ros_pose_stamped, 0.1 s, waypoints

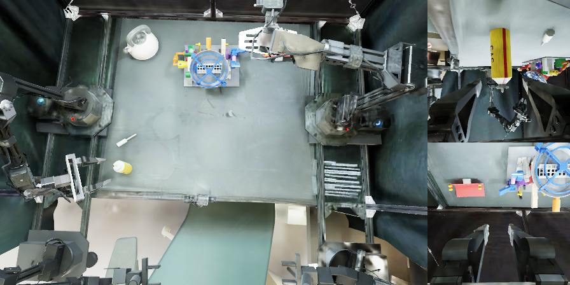R 152 -153 290, 53 3 -85, -4 100 1, 28. L -230 337 97, 29 -80 -53, 93 36 -2, 61. Camera -291 -28 1016, 18 0 -98, 4 -100 0
right_pose: {position: {x: 0.1525, y: -0.1534, z: 0.2903}, orientation: {x: -0.016, y: 0.961, z: 0.012, w: 0.276}}
right_gripper: {position: 0.0284}
left_pose: {position: {x: -0.2298, y: 0.3369, z: 0.0973}, orientation: {x: 0.492, y: 0.722, z: -0.282, w: 0.396}}
left_gripper: {position: 0.0615}

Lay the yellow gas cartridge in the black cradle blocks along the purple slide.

right_pose: {position: {x: 0.1529, y: -0.1534, z: 0.2899}, orientation: {x: -0.017, y: 0.961, z: 0.012, w: 0.277}}
right_gripper: {position: 0.0275}
left_pose: {position: {x: -0.2252, y: 0.3346, z: 0.0811}, orientation: {x: 0.496, y: 0.711, z: -0.281, w: 0.411}}
left_gripper: {position: 0.0618}
